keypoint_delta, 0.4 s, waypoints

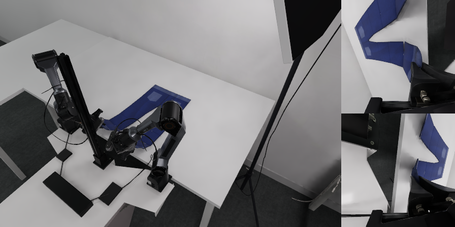R -174 932 673, 5 83 56, 35 -54 77, 12. L -341 927 794, 42 82 38, -60 57 -56, 12. Camera 1002, 1 73 69, 100 -1 0

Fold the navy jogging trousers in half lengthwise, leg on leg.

R491518488510494509502506491 L489520489501493513487507499
